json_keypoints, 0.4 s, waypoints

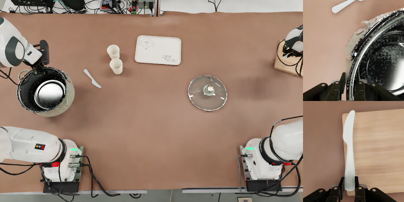R 572 -790 92, 22 -11 -97, -45 -89 0, 23. L 412 637 167, -1 1 -100, -97 -24 1, 22. Camera -93 68 1033, 36 -1 -93, -1 -100 1
{"right": {"points": [545.0, -776.8, 208.7, 581.4, -770.9, 92.5, 562.0, -809.2, 92.5]}, "left": {"points": [413.3, 635.7, 287.3, 391.7, 632.1, 167.4, 432.6, 642.3, 167.2]}}

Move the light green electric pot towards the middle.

{"right": {"points": [505.4, -593.4, 255.4, 536.3, -587.7, 139.2, 533.1, -607.9, 139.1]}, "left": {"points": [382.1, 474.9, 336.0, 373.4, 470.4, 215.9, 391.0, 479.9, 216.0]}}
